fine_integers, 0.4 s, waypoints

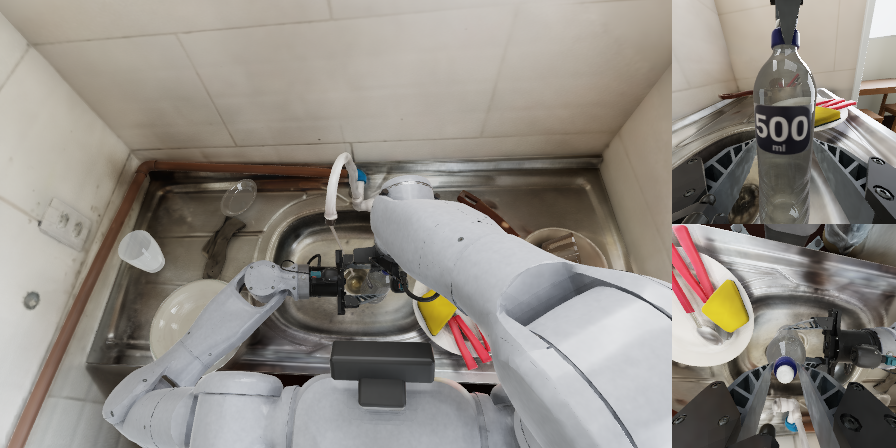R 279 -11 172, 8 13 -99, -9 99 12, 26. L 291 8 64, 10 -98 -17, -99 -8 -10, 60. Camera 1 -2 882, 47 12 -88, 4 -99 -11
27920,-1084,17196,-1220,30452,1929,2625,29130,834,6440,13636,-13662,12559,6047

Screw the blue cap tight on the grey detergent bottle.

27894,-1114,17162,-1185,30441,1923,4125,29248,925,6291,13662,-13663,12569,1980
